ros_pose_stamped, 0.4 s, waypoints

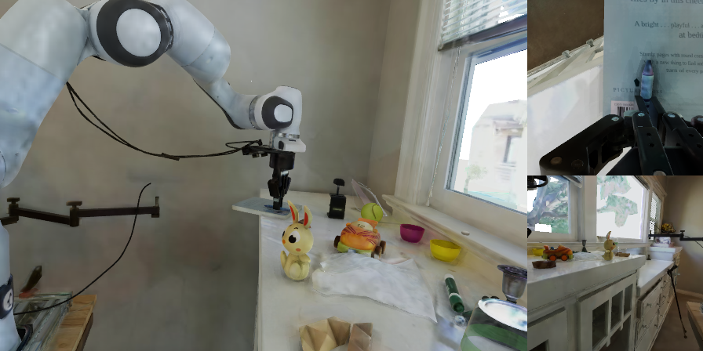R 627 272 30, 0 1 -100, 66 75 0, 9. Camera 308 -579 248, 30 94 -14, 95 -29 8
pose: {position: {x: 0.6274, y: 0.2715, z: 0.0302}, orientation: {x: -0.352, y: -0.936, z: -0.003, w: 0.002}}
gripper: {position: 0.0093}

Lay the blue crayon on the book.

pose: {position: {x: 0.6264, y: 0.2709, z: 0.0299}, orientation: {x: -0.352, y: -0.936, z: -0.002, w: 0.003}}
gripper: {position: 0.0026}
